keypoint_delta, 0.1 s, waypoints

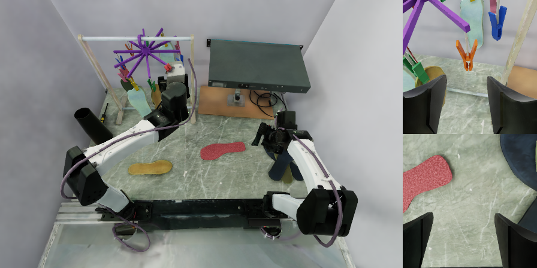R 296 737 389, -6 87 49, 93 22 -29, 76. L -101 502 535, -21 1 98, 98 1 21, 49. Camera 856, 2 85 52, 100 -2 0

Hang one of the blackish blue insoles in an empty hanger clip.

R533502505510517484513508461 L499500500507499500497501500
